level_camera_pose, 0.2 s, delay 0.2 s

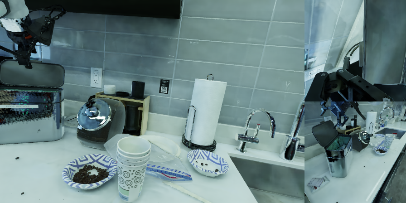R -518 16 660, -27 69 67, 25 72 -64, 86. Camera 341, 2 20 98, 99 -11 0
R371504415473569567525572436086

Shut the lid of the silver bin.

R369508418473569567525572435086
